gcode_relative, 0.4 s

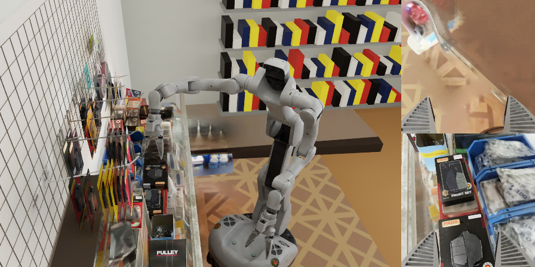R 551 -418 220, 43 26 -87, 52 -85 0, 95. L 437 241 -181, 49 3 -87, 3 -100 -2, 119. Base. Camera 1580 790 1446, -63 -53 -56, -64 77 0

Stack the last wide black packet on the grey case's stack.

M2
